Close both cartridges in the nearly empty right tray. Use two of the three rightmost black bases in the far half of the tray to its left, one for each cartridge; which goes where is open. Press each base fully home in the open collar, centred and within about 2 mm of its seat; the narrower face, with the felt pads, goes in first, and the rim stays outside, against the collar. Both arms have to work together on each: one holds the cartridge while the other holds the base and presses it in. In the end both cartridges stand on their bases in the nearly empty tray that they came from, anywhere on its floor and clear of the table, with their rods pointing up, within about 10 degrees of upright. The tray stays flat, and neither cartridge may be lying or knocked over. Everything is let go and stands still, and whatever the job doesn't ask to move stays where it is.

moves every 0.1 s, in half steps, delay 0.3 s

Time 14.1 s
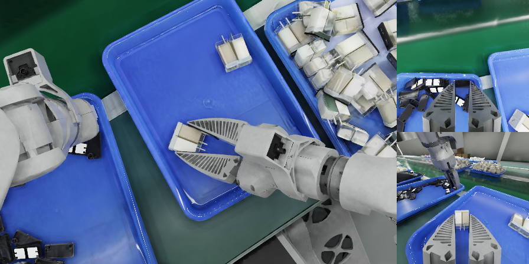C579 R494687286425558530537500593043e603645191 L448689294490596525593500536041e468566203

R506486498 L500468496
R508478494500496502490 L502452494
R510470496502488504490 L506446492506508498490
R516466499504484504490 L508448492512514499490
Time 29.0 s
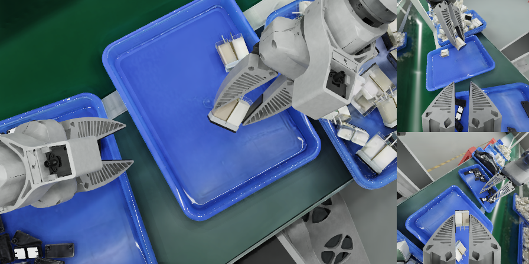C579 R511665292450584478415456528042e631592275 L470670280543586526519520404044e451564181

R508510508520494491490 L476514503491506520500
R508510506525492489490 L474516507489506524500e532474545
R504506504516494493490 L486506507493504516500e526476535
R502504504514496495490e496482506 L489498518497504514500
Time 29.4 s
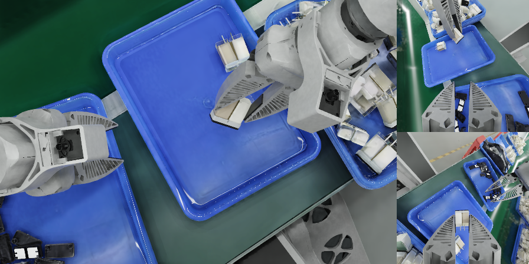C579 R512667293456589489411458518042e631591276 L465674281531593518513515402044e455561188

R506508508518494493490e494482508 L483508511493504516500
R499500512522494493490 L478518507489504520500
R500502508516496493490 L482514505491504516500
R504506504516494493490 L484516505493504516500
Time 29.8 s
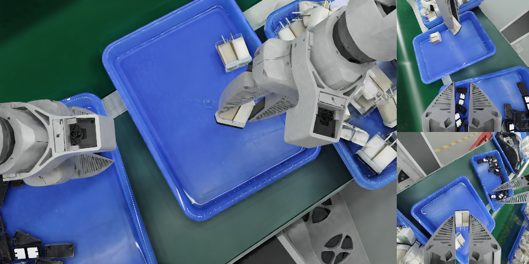C579 R513668294460592498409461510042e630589277 L462676282521597513508511401044e460559194

R504506508520494491490 L480520505491506520500e542494540
R506508506523494489490 L482522505491506520500e550496546
R502504504516494493490e490482508 L493506516495506514500
R504508504522492491490e486480507 L497504514496504510500
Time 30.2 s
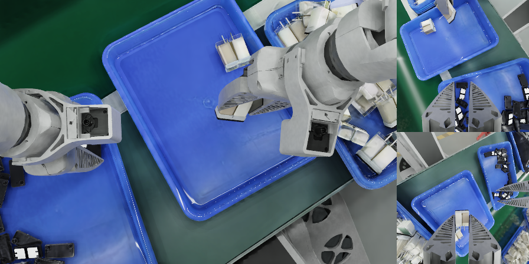C579 R514670295466593509406465502042e628588277 L457681281508600505504505400044e466559201

R499502516533490489490 L494510506496504510500
R500508510537488488490 L496512500496504508500
R502512508535490486490 L500506498
R500508500520494491490e472480509 L500504498
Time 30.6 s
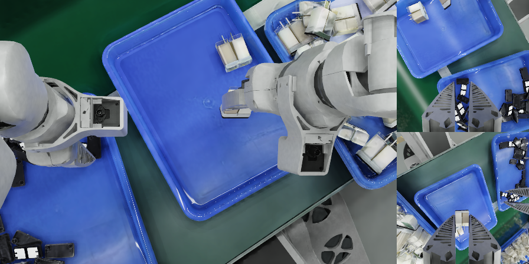C579 R515672297471593522404472493042e625586278 L455682284501600503502503400044e472559206

R498506500514494495490e476474509 L498504496
R494498510516496497490 L498504496e512494507
R496504508516496495490 L498504496e514492509
R500512502514496495490 L506490510
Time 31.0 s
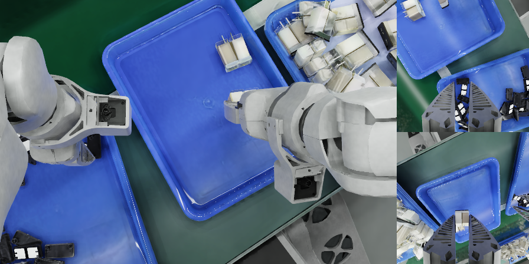C579 R516675297476590536403481483042e620586279 L456682284500600502501502400044e474559208

R500512502512496495490e470472507 L502496504
R502512500510496494490e468464509
R490492510512496499490
R492498508512496499490
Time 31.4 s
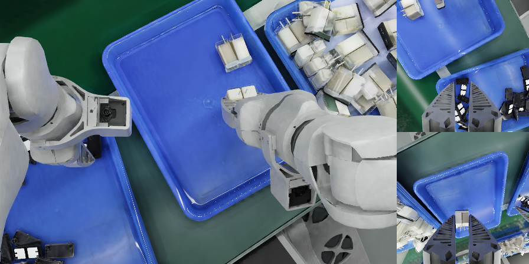C579 R517679298479588543403487479042e616584280 L456682284500600502501502400044e475559208

R500506506510498496490e472476505
R502508504508498496490e466468504
R492498508510496498490 Le512492507
R494500506510496496490 Le514492509
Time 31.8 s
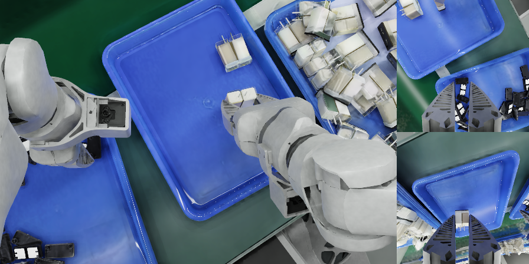C579 R517680298480585549403491476042e610579281 L455683283500600501501501400044e476559209

R500504506510498496490e466478500 L502494506
R502506506508498496490e462470500
R494500508510498498490 L496502496
R494502508510498498490 L496502496
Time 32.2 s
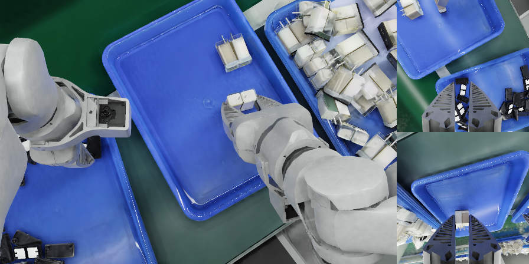C579 R517682299481583553404495474042e605576281 L456682284500600502501502400044e477558209

R498504504506498498490e468478497
R502502502e478478499 L504500500
R492490508
R496494504
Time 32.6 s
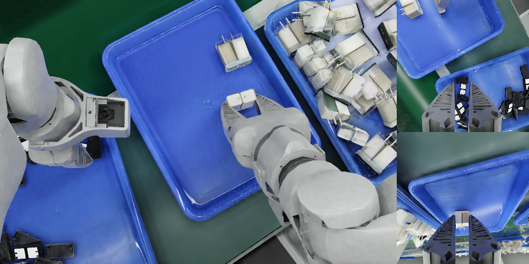C579 R517683299482580557404497473042e600573281 L455682283499600501501501400044e477558209

R498496502
R500498502
R500498502
hold
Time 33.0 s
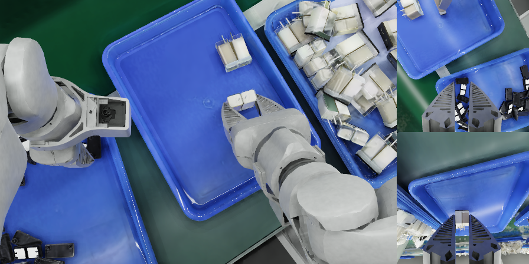C579 R516682299481580557404497472042e598571281 L455682283500600501501501400044e477558209

R500504500
R500508500502500498490
R502512500e476488495
R502512500e476482495
R500500500
hold
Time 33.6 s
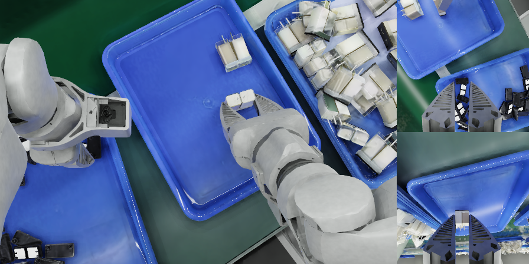C579 R517684299482580558404498473042e597571281 L455682283500600501501501400044e477558209

hold
hold
R500502500500500500526
R500502500500500500526
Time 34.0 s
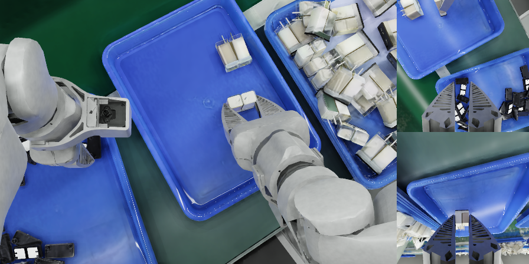C579 R517684299482579558404498473042e594569280 L455682283500600501501501400044e477558209

R500502500500500500519
hold
hold
hold
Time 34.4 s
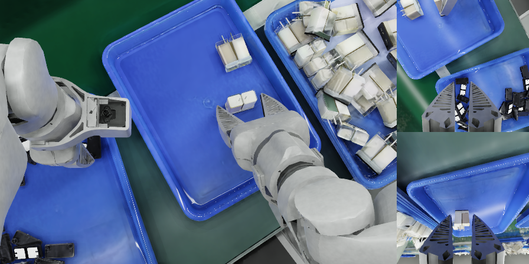C579 R517684299482579558404498473065e594569280 L455682283500600501501501400044e477558209

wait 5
R502490496
R502482492
R505466486
R505452482e488446497
R500446492496500500484e496436498
